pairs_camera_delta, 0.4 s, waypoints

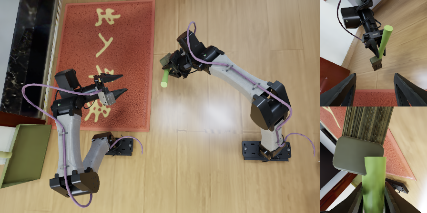R 28 -156 867, -66 15 74, 61 68 41, 24. L -143 -86 755, 92 -33 22, 19 86 47, 51. Camera 1001, -13 -19 -97

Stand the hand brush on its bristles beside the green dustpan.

R: position x=-48 y=+22 z=-36 rotation rx=-2.6 ry=-7.5 rz=-1.6 grip=-24 | L: position x=+27 y=+27 z=-17 rotation rx=+2.9 ry=+5.1 rz=+8.9 grip=+1
